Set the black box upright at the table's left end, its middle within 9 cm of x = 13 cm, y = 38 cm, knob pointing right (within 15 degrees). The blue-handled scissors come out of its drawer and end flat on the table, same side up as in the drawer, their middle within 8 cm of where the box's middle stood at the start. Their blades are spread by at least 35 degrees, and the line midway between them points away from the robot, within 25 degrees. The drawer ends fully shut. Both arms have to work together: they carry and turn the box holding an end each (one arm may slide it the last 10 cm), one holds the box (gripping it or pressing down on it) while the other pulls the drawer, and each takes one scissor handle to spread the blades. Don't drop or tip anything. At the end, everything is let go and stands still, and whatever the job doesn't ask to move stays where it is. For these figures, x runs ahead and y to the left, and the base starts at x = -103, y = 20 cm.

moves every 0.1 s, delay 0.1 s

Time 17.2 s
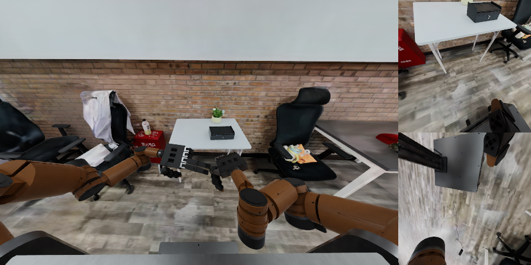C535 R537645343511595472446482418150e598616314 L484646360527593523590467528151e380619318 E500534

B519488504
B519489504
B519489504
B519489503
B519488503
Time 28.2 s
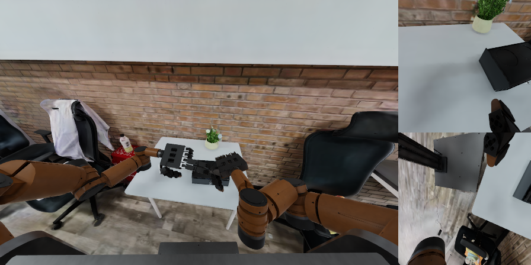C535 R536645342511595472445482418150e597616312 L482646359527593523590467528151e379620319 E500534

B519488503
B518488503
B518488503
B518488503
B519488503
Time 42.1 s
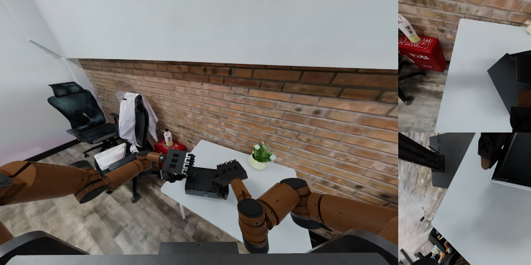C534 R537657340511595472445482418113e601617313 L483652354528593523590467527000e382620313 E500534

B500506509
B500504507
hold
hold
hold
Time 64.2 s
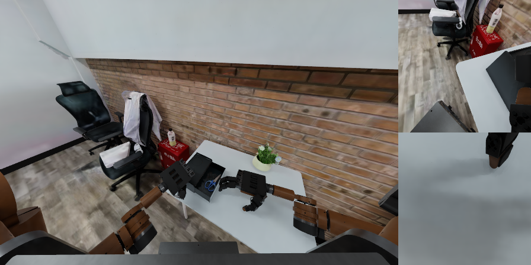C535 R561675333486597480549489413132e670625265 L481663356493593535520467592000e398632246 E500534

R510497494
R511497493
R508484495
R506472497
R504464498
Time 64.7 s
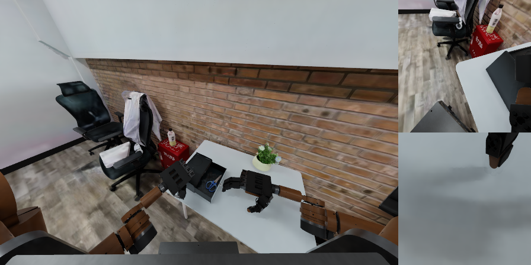C535 R565668330486597480549489413131e675622263 L481663356493593535520467592000e398632246 E500534

R502459499
R500476500
R500495500
hold
hold
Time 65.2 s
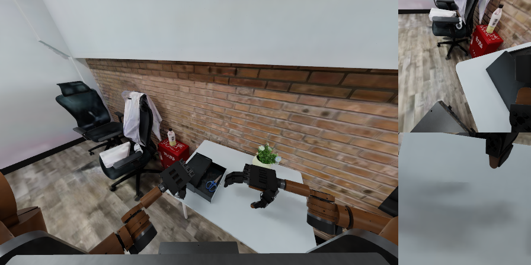C535 R566658330486597480549489413131e680617265 L481663356493593535520467592000e398632246 E500534

R505499503499501498500 L500496500500499500514
R510498507498503497500 L500492500500499500514
R507498505 L501493499500500500510
R507498504499501499500 L500491500500500501516
R509497506499502498500 L500488500500500500517
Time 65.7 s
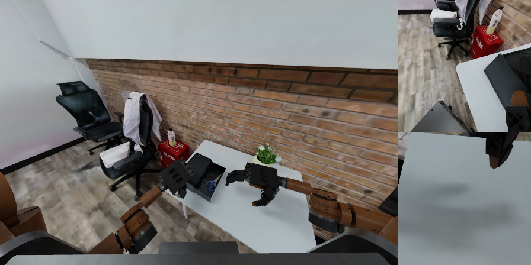C535 R569657332488597478546485412131e682616266 L481660356492594535519467593027e398633246 E500534

R508498506499502498500 L500489500501500500505
R507498505499502499500 L502489500500500500521e493503507
R508498505499503499500 L504487500499501500523e493504510
R508498505498503498500 L507486499499501499508
R507498504 L507492501499500500511
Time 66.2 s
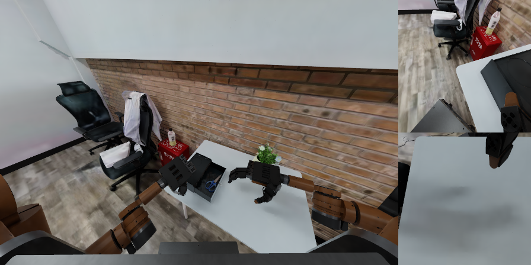C535 R574656335490596475541481411131e685613267 L483653356493594534519468593056e396634249 E500534

R506498504499501499500 L513495499497501499512
R505499504 L514496500498501500500
R505499503499501499500 L514496500498501500500
R505499503 L514496500497501499500
R504498503500501499500 L514497500497501499511
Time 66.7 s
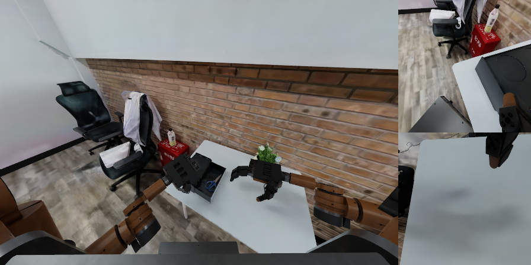C535 R576655336491596474539479410131e687611269 L490651356494595529520473594067e399634254 E500534

R504498503500502499500 L514498500497501500511
R504499502 L514498500497501500500
R503499502499501499500 L514498500497501499500
R503499503 L514498500497501499500
R503499503499501499500 L514498500498501500500
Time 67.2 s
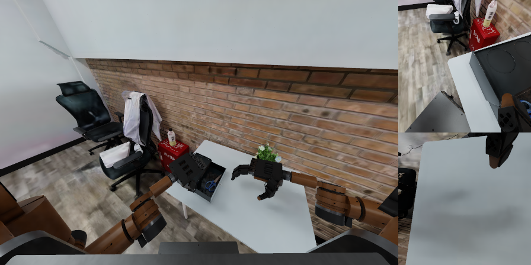C535 R578655338492596473537478410131e688610269 L497651356495597523522478595078e402634259 E500534

R503499502 L511499500498501500500
R502499501 L511499500498501500511
R502499501 L513499500498501499511
R502499501 L514498500497501499500
R501499501 L513499500497501500500
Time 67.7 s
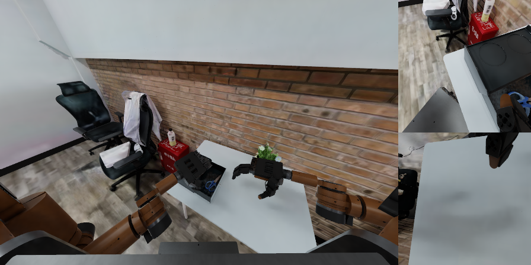C535 R579654338493596473536477410131e689609270 L504650356497598518523483596089e406633264 E500534

R501498501 L514498500498501500500
R502498501500501499500 L514498500498501500500
L510499501
L510499501498501500511
R500499500 L513499500497501500511e502499519
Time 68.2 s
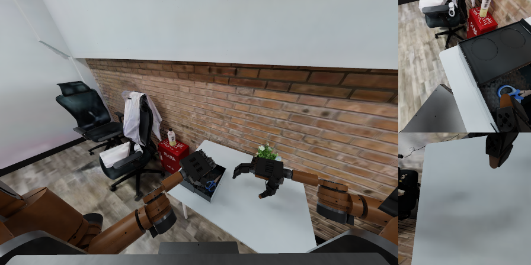C535 R580654339493596473535477409131e689608270 L510650355497599514525487596096e408632270 E500534

R500498500 L514498500497501499500
L513499501498501500500
R500498500 L514498500497501500500
L514498500497501500500e501496522
L511498500e497498522
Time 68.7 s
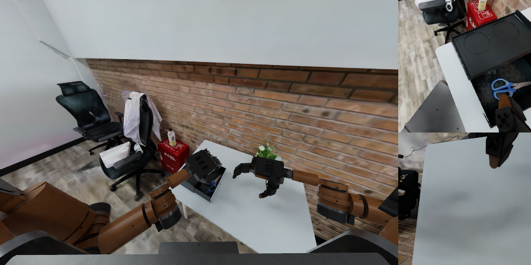C535 R580653339493596473535477409131e689608271 L517650355498600508526493596099e411630277 E500534

R500499500 L508498502500501500511
R500498500 L509499500498501500511
L509498500
R500499500 L508497500499500500500e499496519
R500499500 L507499500498500499500e495496523
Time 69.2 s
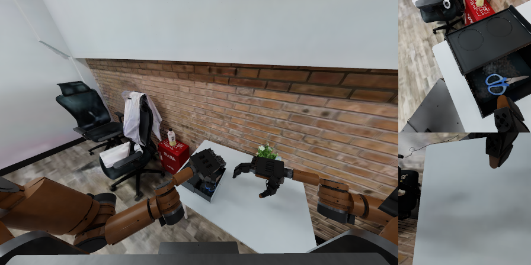C535 R580652339493596473535477409131e690607271 L523649355499600504527497596110e412628285 E500534

R500498500 L506498502
L506499501499501500500
L505499500e498495517
L504499500e497495519
L504499502500500501500
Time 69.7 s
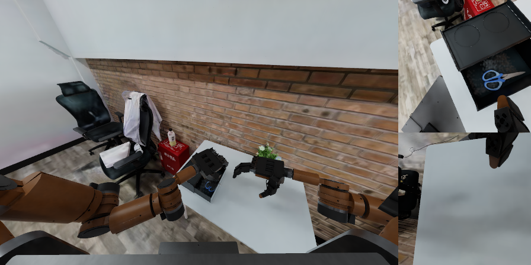C535 R580652339493596473535477409131e690607271 L526648355500600502528498596110e411626293 E500534

R500499500 L504499501
L502499500
L501499500e495496516
R500499500 L501498500e494494520
L501496502
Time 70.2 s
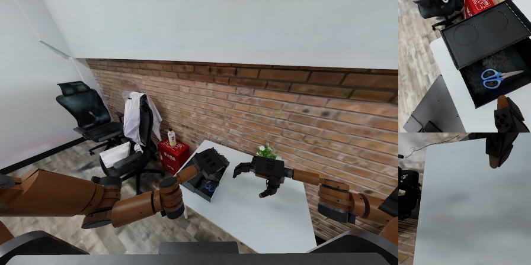C535 R580652339493596473535477409131e690607271 L527648355500600501528499596110e411624298 E500534

R500499500 L501497500
L501498500499501500500
R500499500 L502498500e497494513
L501498500e497494514
R500499500 L500498501
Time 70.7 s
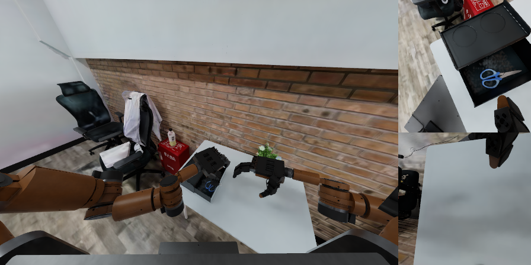C535 R580651339493596473535477409131e690607271 L527647355499600501529500596109e410622303 E500534

R500498500 L501498501
L501498500
Re498504500 L501498500e498494511
Re498504499 L502498500e498493513
R500499499 L501498501
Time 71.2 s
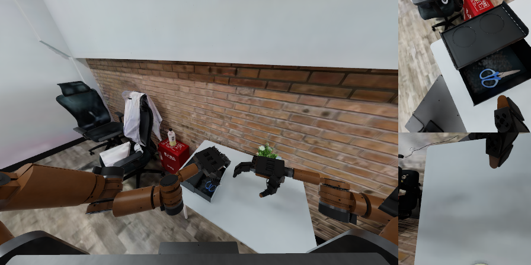C535 R580651339494596473535477409131e690606271 L528645355499600501529500596109e409620307 E500534

L501499500
hold
Le498497504
Le498497504
hold
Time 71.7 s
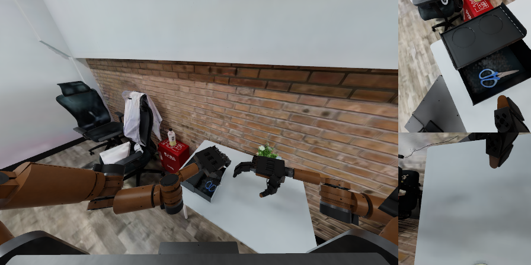C535 R580650339493596473535477409131e690606271 L528645355499600501529499596109e409619309 E500534

hold
hold
hold
hold
hold
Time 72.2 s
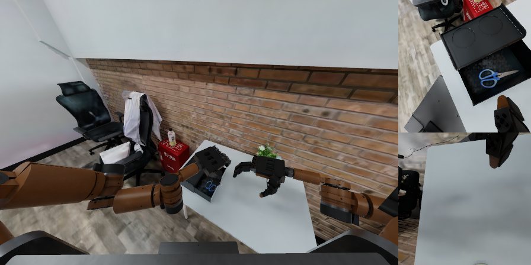C535 R580650339493596473535477409131e690606271 L528645355499600501529499596109e409619309 E500534

L495503502499501501500
L490507503499501502500
L489507504500501502500
L489508504501502502500
L488508504501502503500e488496513
